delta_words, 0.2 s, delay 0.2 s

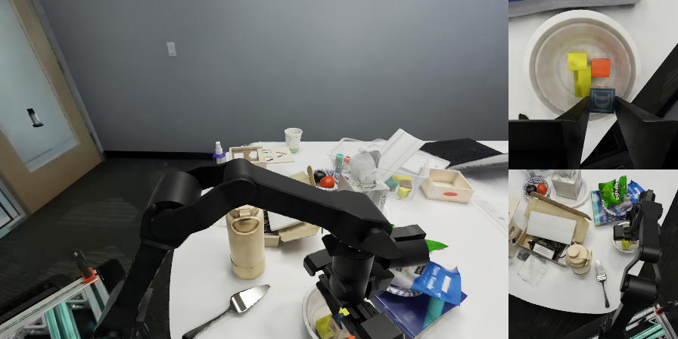R 146 479 227, 3 100 -7, 37 -7 -93, 25. Camera 573, -2 52 85, 100 4 0

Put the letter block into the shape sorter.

R right 2 up 44 away 68 tipaway 6 ccw 10 tipright 8 close 25
